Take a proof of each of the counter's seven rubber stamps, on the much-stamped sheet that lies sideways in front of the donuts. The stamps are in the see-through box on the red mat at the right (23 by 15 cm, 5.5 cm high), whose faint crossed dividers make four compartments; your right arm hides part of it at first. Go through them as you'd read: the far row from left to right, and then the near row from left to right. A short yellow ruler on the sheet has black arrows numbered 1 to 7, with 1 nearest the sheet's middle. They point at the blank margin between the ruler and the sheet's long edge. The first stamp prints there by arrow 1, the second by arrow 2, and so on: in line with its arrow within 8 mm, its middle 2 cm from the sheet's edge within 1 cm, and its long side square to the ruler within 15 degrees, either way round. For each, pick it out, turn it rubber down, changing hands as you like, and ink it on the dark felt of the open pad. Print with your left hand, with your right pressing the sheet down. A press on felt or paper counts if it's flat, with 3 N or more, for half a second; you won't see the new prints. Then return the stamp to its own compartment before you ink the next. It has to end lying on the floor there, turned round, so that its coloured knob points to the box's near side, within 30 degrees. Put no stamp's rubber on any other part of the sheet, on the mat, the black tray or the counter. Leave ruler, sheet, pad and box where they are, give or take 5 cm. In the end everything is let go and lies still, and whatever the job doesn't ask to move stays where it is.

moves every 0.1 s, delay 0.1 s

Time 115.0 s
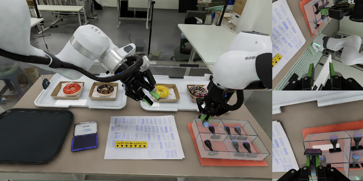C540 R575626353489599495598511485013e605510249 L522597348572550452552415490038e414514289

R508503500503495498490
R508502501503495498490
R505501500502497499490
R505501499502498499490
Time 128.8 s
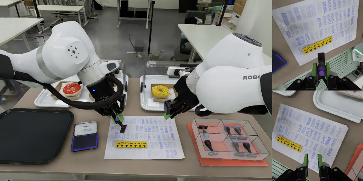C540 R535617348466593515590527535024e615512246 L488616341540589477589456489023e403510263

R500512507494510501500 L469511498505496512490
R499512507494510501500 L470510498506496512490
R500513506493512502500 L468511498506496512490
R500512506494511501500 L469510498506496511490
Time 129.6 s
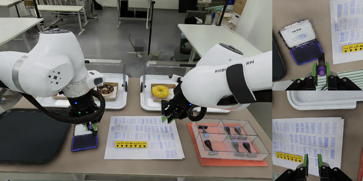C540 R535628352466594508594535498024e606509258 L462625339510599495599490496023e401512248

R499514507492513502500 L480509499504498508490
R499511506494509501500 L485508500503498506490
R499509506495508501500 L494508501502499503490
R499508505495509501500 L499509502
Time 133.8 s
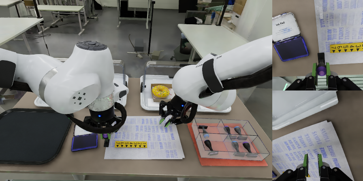C540 R535639358463593501585535460024e598510272 L479628333500600500600500499023e406511252

L526498496
L537498493
L524498497
R500502501 L521498499
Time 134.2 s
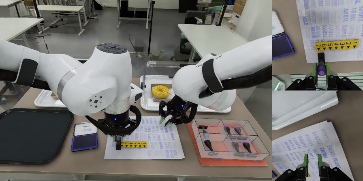C540 R535639358463593501585535460024e598510272 L490628330500600500600500499023e410511258

R500504501 L526498497
R500505501 L538498493
R500503500 L524498497
R499505500 L518500500
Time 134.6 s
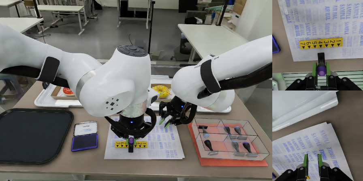C540 R535641358463593501585535460024e597510273 L502628327500600500600500499023e413511265

R499507501 L517502499
R500509501 L523502497
R500506500 L513507500
R501504498 L504509503
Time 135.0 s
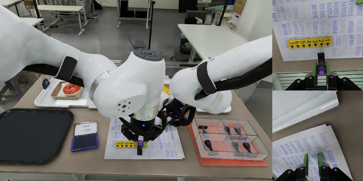C540 R535644358463593501585534460024e596510275 L509630326500600499600500499023e416512272

R501504496 L501511502
R502505496 L501506501
R502505496 L500504501
R502504496 L499504501
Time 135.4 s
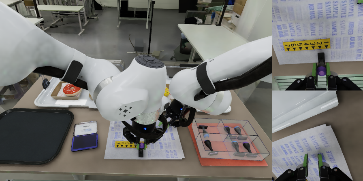C540 R535644358462593502585535460024e596511275 L510634326500600499600500499023e417512276

R502504496 L499506502
R502504496 L499504502
R502504496 L499503502
R502504496 L498504501
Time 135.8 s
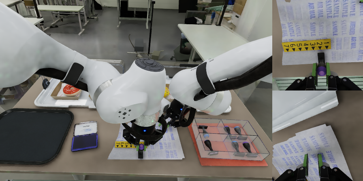C540 R535644358462593502585535460024e596511275 L510636326500600500600500499023e418513277

R502504496 L498504501
R502504496 L498504501
R502504496 L498504501
R502504496 L498504501
R502504496 L498504501
R502504496 L498504501
R502504496 L498504501
R502504496 L498504501
R502504496 L498504501
R502504496 L498504501
R502504496 L498504501
R502504496 L498504501
R502504496 L498504501
R502504496 L498504501
R502504496 L498504501
R502504496 L498504501
R502504496 L498504501
R502499496 L498499501
R502494496 L498494501
R502479496497502500500 L499486504500500498490
R502465498496505501500 L501479507501501496490
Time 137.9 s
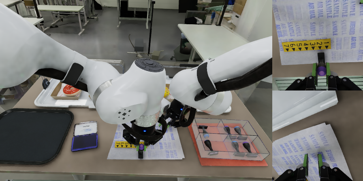C540 R535643357463593501585535460024e597510274 L510635326500600500600500499023e417512276

R502463498493509503500 L504477513502502492490
R502470497491513503500 L507480516503503488490
R502477497489514504500 L508482519503503485490
R501477498489515504500 L508481519503503485490
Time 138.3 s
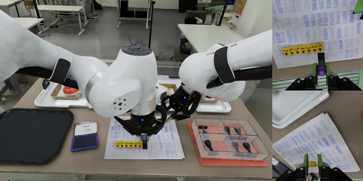C540 R535630357458591498575533443024e602509266 L513627331514599503599486496023e415511270

R502476497489515504500 L510479518503503485490
R501477497489515504500 L510478518503503485490
R501476497489515504500 L510479518503504485490
R502477498489515504500 L510479518504504485490
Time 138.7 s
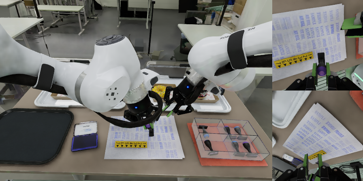C540 R535620356451587494558527423024e605509262 L518619339536593506593465491023e412511267

R501477497489516504500 L511479518503504484490
R500477496489516505500 L510478518503503484490
R501477496489515505500 L511477518503504484490
R502477497489515504500 L513477518504504484490
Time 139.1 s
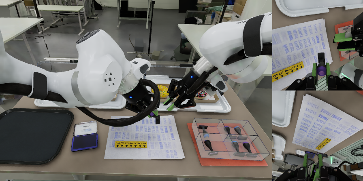C540 R535611356444582493536516408024e607509257 L522611347556583508583446485023e411511268

R502477498490515504500 L512480517503503485490
R501477497490515504500 L510482516503503487490
R501484496492510503500 L507487509502503492490
R502491497495506502500 L505492504501502496490
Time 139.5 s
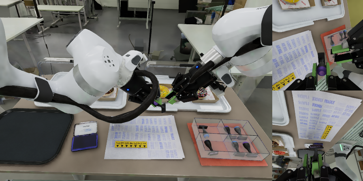C540 R535602356437578494515504401024e609510252 L526604354570571509571432480023e411511270

R501494499496505501500 L503496501
R501495499498503501500 L502495501
R501497498 L501496501
R501499498 L501497501
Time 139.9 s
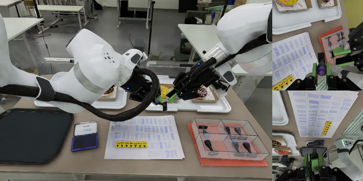C540 R535599356436576494509500400024e610510251 L526603354572569508569431479023e411511271

R501500498 L501497500
R501500498 L501497500
R501500498 L501497500
L500498500
hold
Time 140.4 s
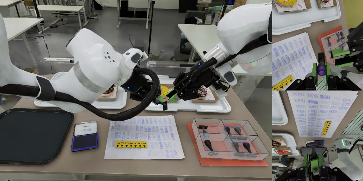C540 R535599355436576494509500400024e610510250 L527602355572569508569431479023e411511271

hold
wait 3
R497505500
R494510499501499500500
R488517500
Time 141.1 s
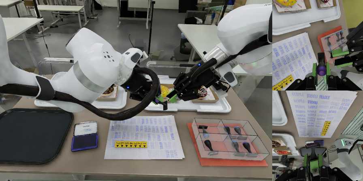C540 R535600355436576494509500400024e610510251 L527602355572569508569431478023e411511271

R484519500
R487514501
R493508501
R498502502
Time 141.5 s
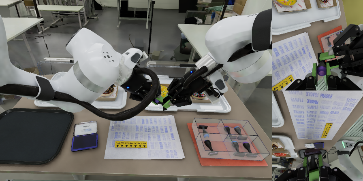C540 R530606354436576494510500400024e608510254 L527602354572569508569431478023e410511271

R499502501
R499502501
R499502501
R499502501501500500476
R499502501501500500476
